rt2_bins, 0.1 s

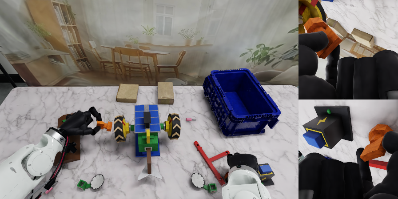R 340 -320 46, 0 0 -100, -80 60 0, 36, tips -20 -133 199, -8 -174 194, -30 -137 94, -13 -136 82, 2 -128 80. L 505 178 122, 4 -91 -41, 100 5 -1, 10, tips -25 158 180, -16 163 175, -29 139 86, -18 136 76, 1 130 70. Camera 86 -10 715, 68 0 -73, -1 -100 0

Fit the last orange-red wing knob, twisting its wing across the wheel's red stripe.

0 128 128 133 128 128 128 180 128 128 128 128 128 128 128 128 128 128 128 128 128 128 128 125 127 128 117 126 127 253 128 128 128 128 128 128 128 128 128 128 128 128 128 128 128
